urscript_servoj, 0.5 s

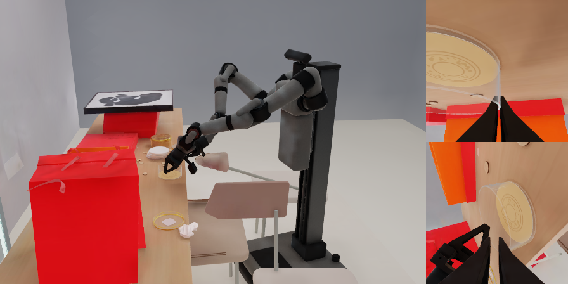R joints 48 158 64 -134 -110 -36 -37, 516 -104 74, 88 14 -46, -46 -1 -89, 8. L joints -62 -1 -63 -41 -113 -37 -1, 619 -28 46, 49 -30 -82, 52 85 1, 3. Camera 992 1643 804, -32 -88 -34, -94 34 0
servoj([0.8433, 2.7529, 1.1247, -2.3418, -1.9192, -0.6260, -0.6399]) # right
rq_move(232) # right
servoj([-1.0865, -0.0253, -1.0971, -0.7094, -1.9756, -0.6524, -0.0140]) # left
rq_move(248) # left

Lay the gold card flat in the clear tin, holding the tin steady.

servoj([0.7987, 2.5537, 1.1347, -2.3932, -1.6137, -0.6272, -0.6663]) # right
rq_move(229) # right
servoj([-1.0878, -0.0249, -1.0980, -0.7099, -1.9738, -0.6524, -0.0144]) # left
rq_move(217) # left
